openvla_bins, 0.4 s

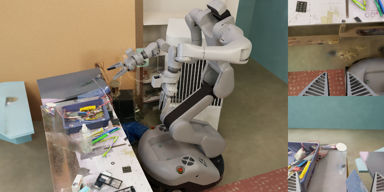R -220 -152 2125, -86 50 -8, -38 -53 76, 119. L 98 73 1691, -19 84 51, -29 -54 79, 30. Base. Camera 1254, 0 -83 -56

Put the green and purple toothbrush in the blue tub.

128 128 128 128 128 128 253 128 128 128 128 128 128 64 141 119 128
